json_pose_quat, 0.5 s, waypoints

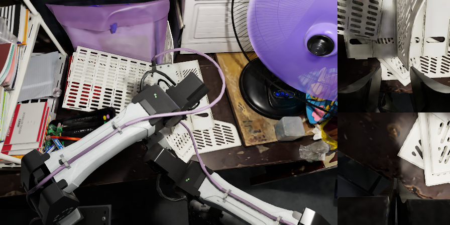R 146 -61 52, 42 31 -86, 59 -81 -1, 0. L 291 -71 178, 56 4 -83, 12 -99 3, 45. Camera 29 -64 821, 37 -2 -93, -5 -100 0
{"right": {"position": [0.146, -0.061, 0.052], "rotation": [0.085, -0.917, -0.297, -0.254], "gripper": 0.000}, "left": {"position": [0.291, -0.071, 0.178], "rotation": [0.001, -0.953, -0.062, -0.296], "gripper": 0.045}}

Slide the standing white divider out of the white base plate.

{"right": {"rotation": [0.086, -0.916, -0.297, -0.254]}, "left": {"position": [0.290, -0.091, 0.165], "rotation": [0.025, -0.953, -0.068, -0.295], "gripper": 0.044}}
